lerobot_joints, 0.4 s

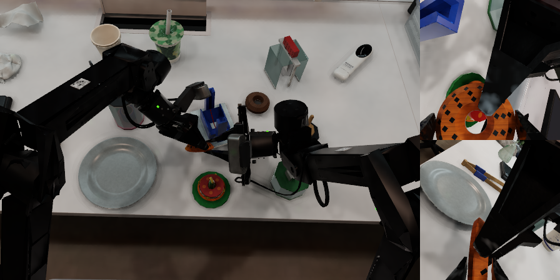R joints 22 111 49 37 -62 -62, 332 -13 98, 6 97 -22, 79 9 60, 20. L joints -24 128 107 -71 50 21, 337 14 99, -35 -69 -63, -53 -41 74, 63. Camera 8 -6 737, 47 -1 -88, 1 -100 2
{"right_j1.pos": 22.1, "right_j2.pos": 110.6, "right_j3.pos": 48.6, "right_j4.pos": 36.7, "right_j5.pos": -62.4, "right_j6.pos": -62.5, "right_grip.pos": 22, "left_j1.pos": -24.5, "left_j2.pos": 128.0, "left_j3.pos": 107.2, "left_j4.pos": -71.0, "left_j5.pos": 50.0, "left_j6.pos": 21.1, "left_grip.pos": 72}

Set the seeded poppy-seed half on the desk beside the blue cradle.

{"right_j1.pos": 17.6, "right_j2.pos": 106.3, "right_j3.pos": 46.5, "right_j4.pos": 30.3, "right_j5.pos": -65.0, "right_j6.pos": -65.4, "right_grip.pos": 38, "left_j1.pos": -23.9, "left_j2.pos": 128.1, "left_j3.pos": 108.1, "left_j4.pos": -72.5, "left_j5.pos": 50.2, "left_j6.pos": 22.0, "left_grip.pos": 68}
